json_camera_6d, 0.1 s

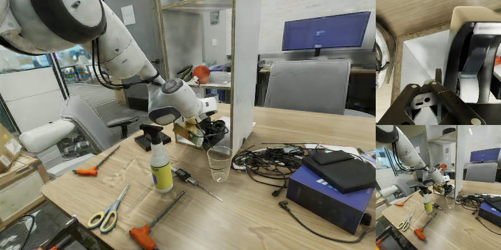R 113 42 827, 47 49 73, -66 -36 66, 58. Camera 486, -8 -91 -42
{"arm": {"position": [0.113, 0.042, 0.827], "rotation": [-0.589, 0.793, -0.155, -0.657, -0.358, 0.664], "gripper": 0.058}}

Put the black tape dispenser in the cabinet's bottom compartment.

{"arm": {"position": [0.126, 0.035, 0.857], "rotation": [-0.552, 0.794, -0.255, -0.701, -0.277, 0.657], "gripper": 0.018}}
